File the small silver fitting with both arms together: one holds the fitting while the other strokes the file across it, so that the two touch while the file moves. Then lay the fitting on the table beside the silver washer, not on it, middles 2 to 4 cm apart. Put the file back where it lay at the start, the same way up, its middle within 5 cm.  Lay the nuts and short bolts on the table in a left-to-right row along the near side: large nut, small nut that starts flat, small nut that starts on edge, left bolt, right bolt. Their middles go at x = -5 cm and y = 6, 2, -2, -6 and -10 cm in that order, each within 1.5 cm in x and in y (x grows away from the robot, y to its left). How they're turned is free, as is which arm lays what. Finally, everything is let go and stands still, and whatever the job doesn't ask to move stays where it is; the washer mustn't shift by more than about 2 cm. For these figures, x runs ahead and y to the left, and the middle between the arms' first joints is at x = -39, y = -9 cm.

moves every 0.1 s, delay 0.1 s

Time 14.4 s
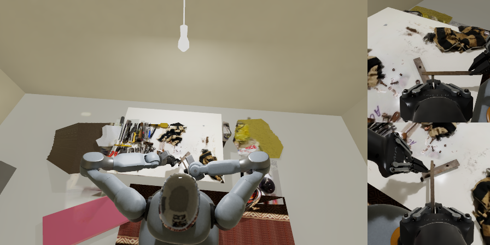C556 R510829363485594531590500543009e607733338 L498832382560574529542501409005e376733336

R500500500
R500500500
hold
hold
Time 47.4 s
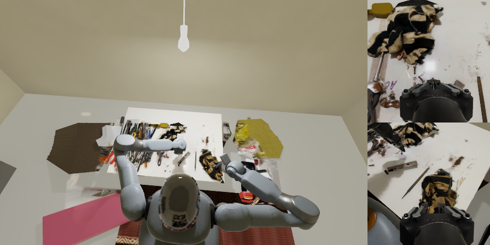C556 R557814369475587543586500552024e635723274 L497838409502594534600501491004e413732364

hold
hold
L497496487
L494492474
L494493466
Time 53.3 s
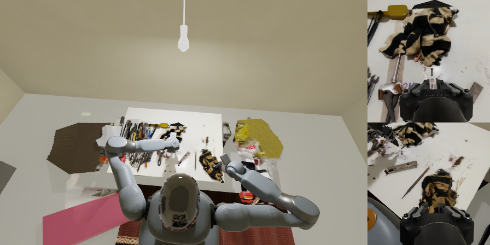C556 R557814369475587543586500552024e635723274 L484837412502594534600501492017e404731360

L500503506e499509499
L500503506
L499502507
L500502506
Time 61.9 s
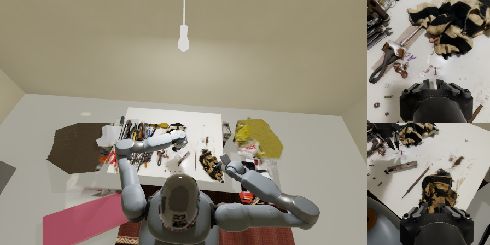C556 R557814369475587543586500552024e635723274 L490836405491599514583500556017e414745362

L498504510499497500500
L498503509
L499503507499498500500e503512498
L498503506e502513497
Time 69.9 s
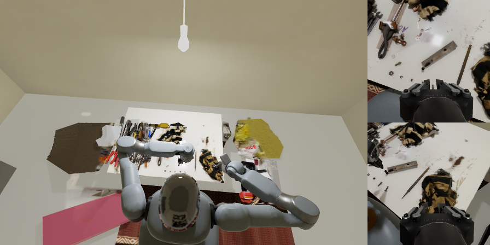C556 R557814369475587543586500552024e635723274 L503821375496599513597501525016e417738365

hold
hold
hold
hold
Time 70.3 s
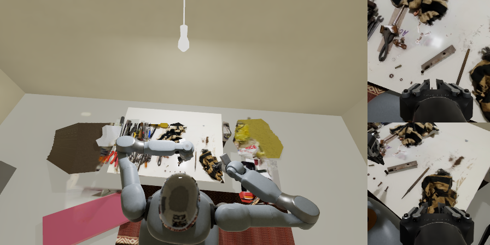C556 R557814369475587543586500552024e635723274 L503820377496599513597501526016e416737365

hold
hold
hold
hold
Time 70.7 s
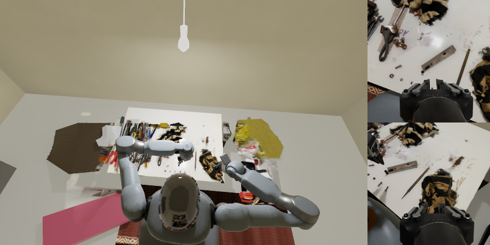C556 R557814369475587543586500552024e635723274 L503820377496599513597501526016e416737365

hold
hold
hold
hold
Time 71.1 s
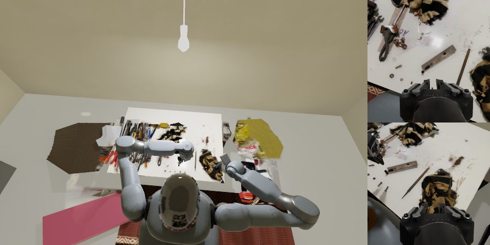C556 R557814369475587543586500552024e635723274 L502820376496599513597501526016e416737365

done
